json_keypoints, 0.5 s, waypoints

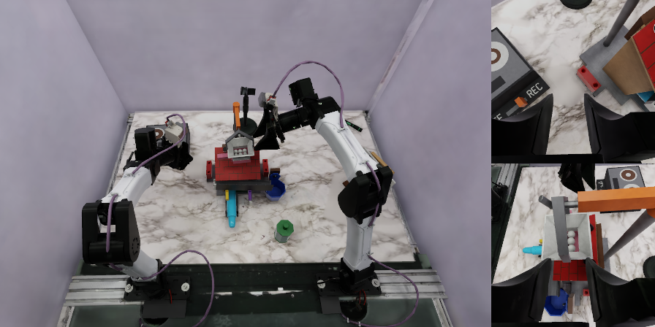R 385 -12 281, -7 93 -37, 100 5 -5, 46. L 421 237 152, 70 -53 -48, -59 -81 4, 40. Camera -158 45 954, 56 -2 -83, -2 -100 2
{"right": {"points": [393.1, -122.6, 326.0, 351.8, -13.4, 282.8, 417.9, -9.8, 279.7]}, "left": {"points": [336.8, 300.9, 209.4, 403.0, 212.6, 153.4, 438.5, 261.5, 151.0]}}

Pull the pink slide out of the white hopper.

{"right": {"points": [388.6, -112.2, 326.4, 346.2, -2.9, 284.1, 412.9, 1.1, 280.6]}, "left": {"points": [327.9, 293.3, 241.0, 347.5, 182.8, 187.8, 403.1, 213.0, 183.4]}}
